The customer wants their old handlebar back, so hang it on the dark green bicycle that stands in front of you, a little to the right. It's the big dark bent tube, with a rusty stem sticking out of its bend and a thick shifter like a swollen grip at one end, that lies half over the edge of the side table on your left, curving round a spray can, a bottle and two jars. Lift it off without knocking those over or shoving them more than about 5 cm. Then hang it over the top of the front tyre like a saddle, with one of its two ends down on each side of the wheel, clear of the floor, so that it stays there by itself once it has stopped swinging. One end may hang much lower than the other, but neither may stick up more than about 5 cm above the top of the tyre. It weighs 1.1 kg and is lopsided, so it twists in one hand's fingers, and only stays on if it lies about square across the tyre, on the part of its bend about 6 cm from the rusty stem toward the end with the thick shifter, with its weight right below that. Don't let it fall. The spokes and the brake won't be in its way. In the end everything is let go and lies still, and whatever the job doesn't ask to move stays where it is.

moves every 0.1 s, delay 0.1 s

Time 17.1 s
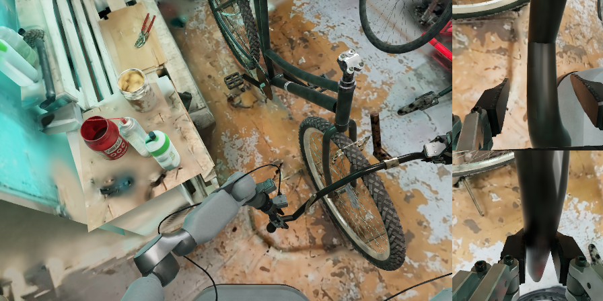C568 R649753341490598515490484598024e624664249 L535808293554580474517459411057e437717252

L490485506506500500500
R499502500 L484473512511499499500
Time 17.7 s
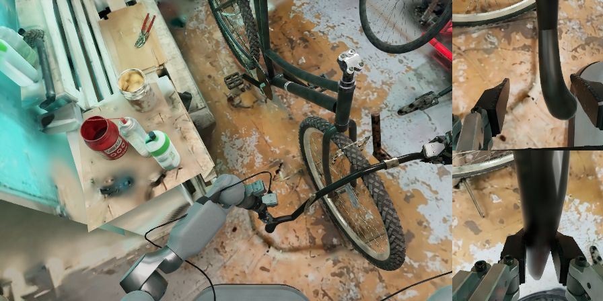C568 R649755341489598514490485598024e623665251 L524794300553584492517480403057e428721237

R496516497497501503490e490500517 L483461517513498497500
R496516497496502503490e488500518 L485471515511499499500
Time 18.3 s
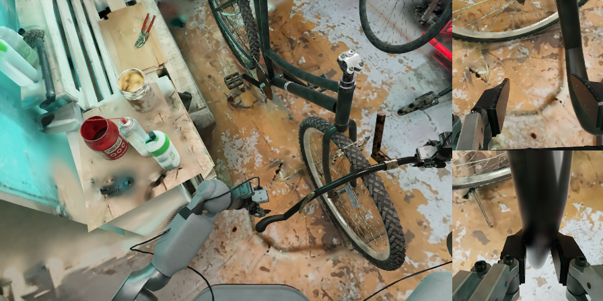C568 R647764340484598508492491599024e616667261 L517777307556582511519500402057e422722227

R500502500e500500500 L499498502e507503494
Re504499496 L502499500
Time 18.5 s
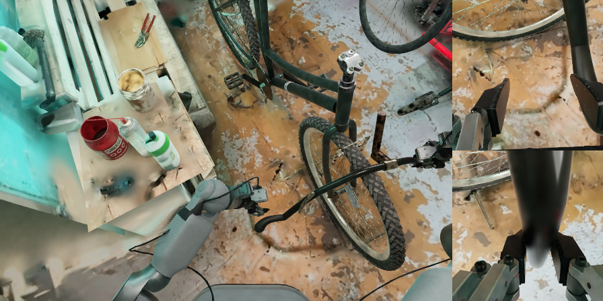C568 R647765340483598507492492599024e614667263 L517777307555583512520501402057e422723227

Re504500495
Re505500494
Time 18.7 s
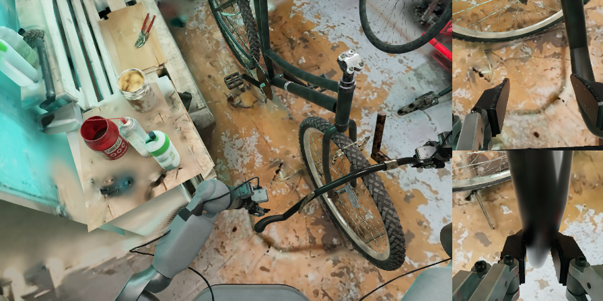C568 R647765340483598507492492599024e614667264 L517777307555582512520501402057e423723226

Re505500494
Re505500494
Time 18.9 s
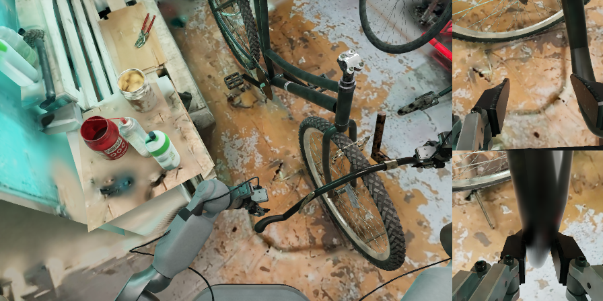C568 R647765340483598507492492599024e614667264 L517777307555582512520501402057e423723226

Re505500494
R500500500501501500528e505500494
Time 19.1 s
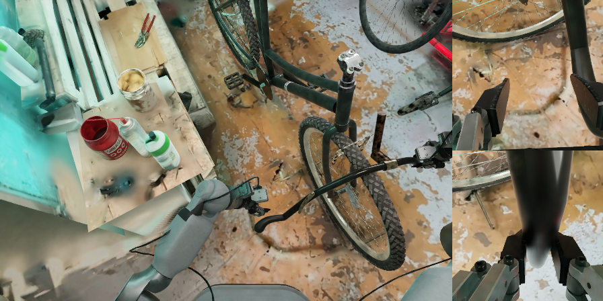C568 R647765340483598507492492599024e614667263 L517777307555582512520501402057e423723226

R500500500501501500528e505500494
R500501497499499499523
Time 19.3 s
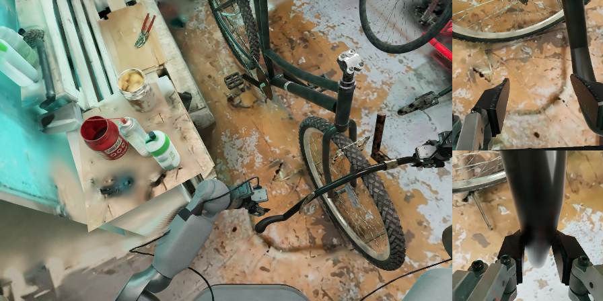C568 R646764341483598509494490599035e614666263 L517777307555582512520501402057e423723226

R501502496499499499507
R501501497
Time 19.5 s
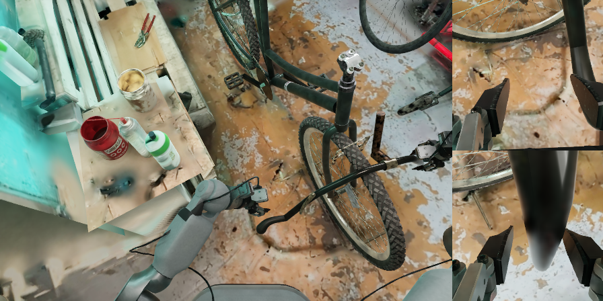C568 R646764340483598508493490599049e615666262 L517777307555582512520501402057e423723226

R501501498
hold
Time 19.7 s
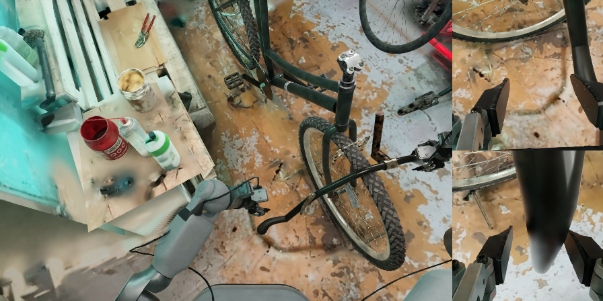C568 R646764340483598508492491599050e615666262 L517777307555582512520501402057e423723226

R501493499
R502486499502500501500
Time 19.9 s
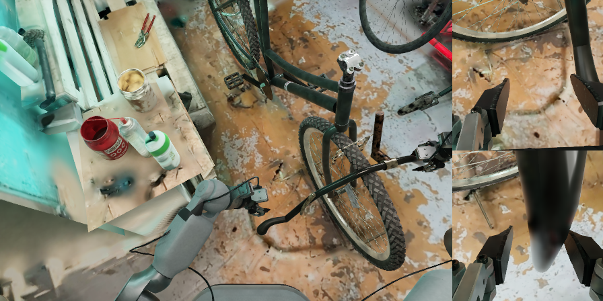C568 R647764340484598508493491599050e616666261 L517777307555582512520501402057e423723226

R506470497504500502500
R508458495505500501500
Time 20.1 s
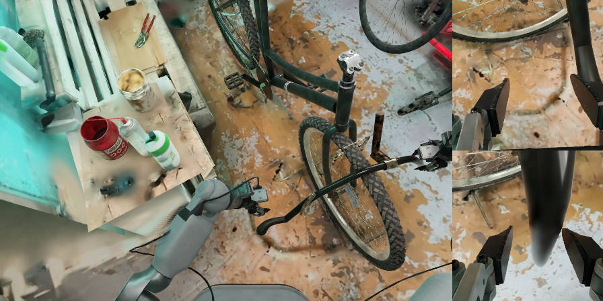C568 R647760339483598509493489599050e619665258 L517777307555582512520501402057e423723226

R508453494507499501500
R505453493508498502500
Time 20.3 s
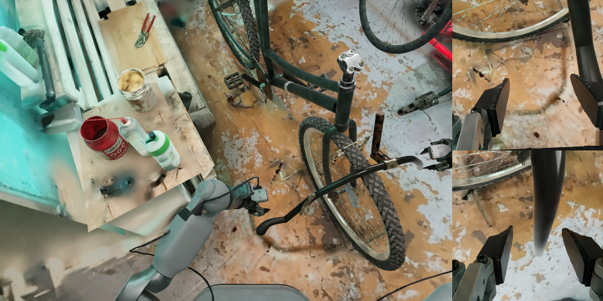C568 R650751338482597514494485599050e624661251 L517777307555582512520501402057e423723226

R504467493506499502500
R503479495504499501500
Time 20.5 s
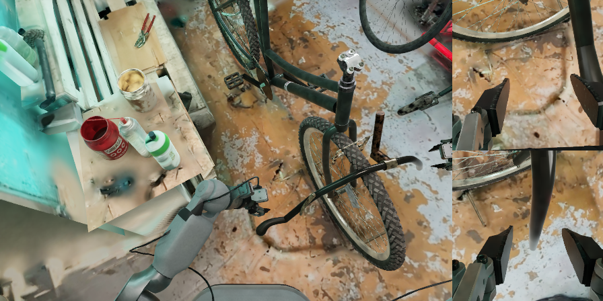C568 R652742336480596519494480598050e628658244 L517777307555582512520501402057e423723226

R499491497
R499496499e502494497
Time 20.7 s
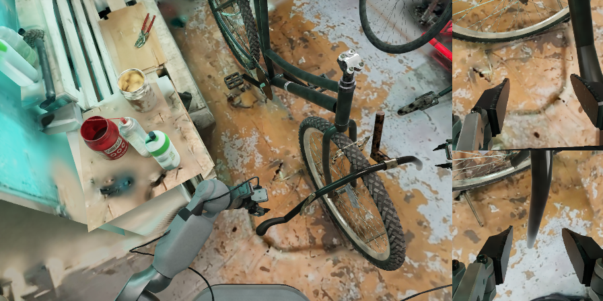C568 R652739335480596521493478597050e630657241 L517777307555582512520501402057e423723226

R499500500
hold
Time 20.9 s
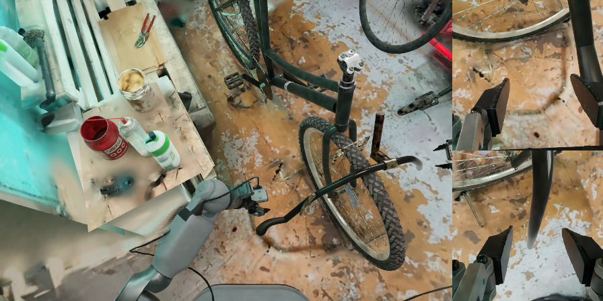C568 R652739335479596520493478597050e630656240 L517777307555582512520501402057e423723226

hold
R500498501
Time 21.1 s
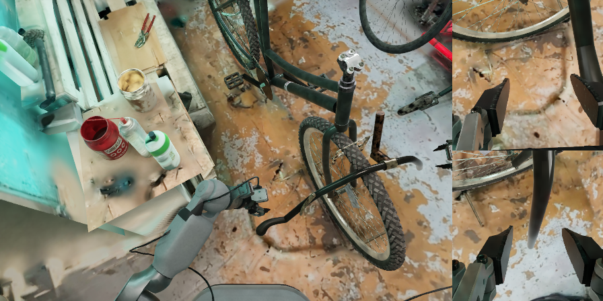C568 R652739335479596520493478597050e630656241 L517777307555582512520501402057e423723226

hold
hold
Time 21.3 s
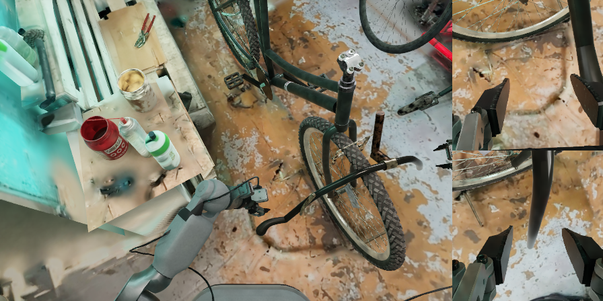C568 R652739335479596520493478597050e630656241 L517777307555582512520501402057e423723226

hold
hold
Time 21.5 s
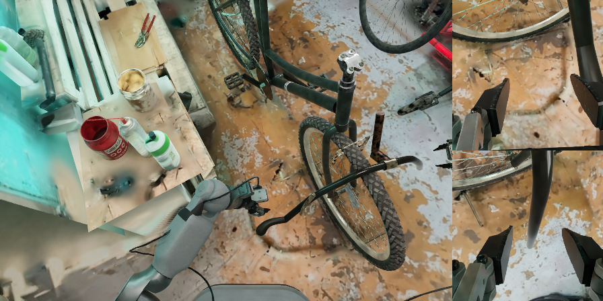C568 R652739335479596521493478597050e630656240 L517777307555582512520501402057e423723226

hold
hold
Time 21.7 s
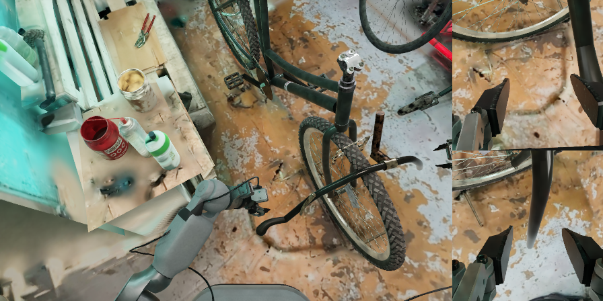C568 R652739335479596521493478597050e630656240 L517777307555582512520501402057e423723226

hold
hold
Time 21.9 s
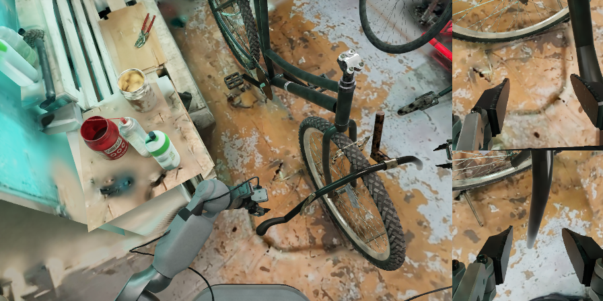C568 R652739335479596521493478597050e630656240 L517777307555582512520501402057e423723226

hold
hold
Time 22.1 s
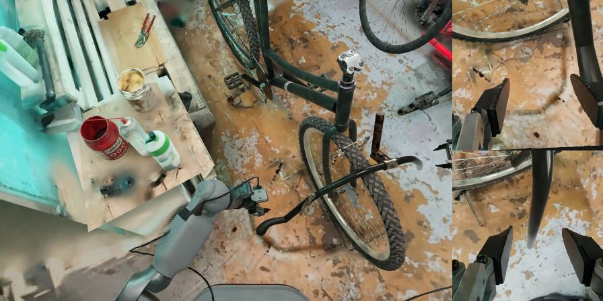C568 R652739335479596521493478597050e630656240 L517777307555582512520501402057e423723226

done
